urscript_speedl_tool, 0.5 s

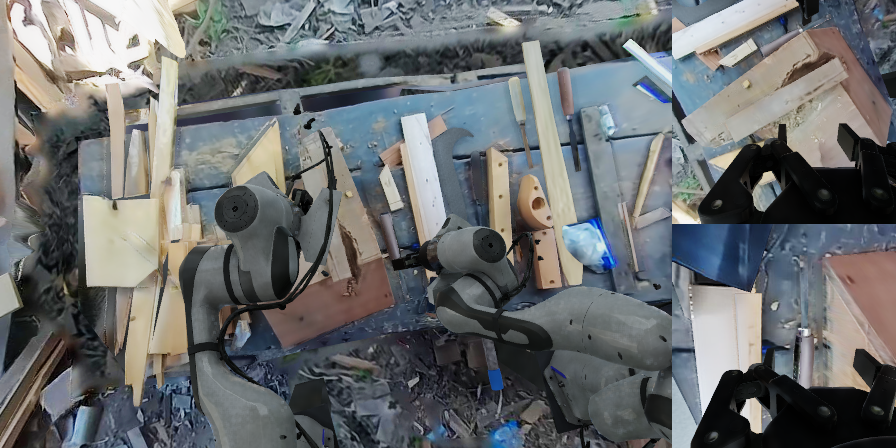R 183 1331 -12, -32 94 -9, -91 -33 -24, 88. L -66 1079 52, 23 97 -4, -23 2 -97, 60. Camera 1424, 0 100 6, 100 0 0

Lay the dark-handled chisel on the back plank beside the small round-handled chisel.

speedl(in_tool([0.043, -0.005, 0.092, -0.11, 0.00, -0.01]), a=5) # right
rq_move(174) # right
speedl(in_tool([0.000, 0.000, 0.000, 0.00, 0.00, 0.00]), a=5) # left
rq_move(82) # left
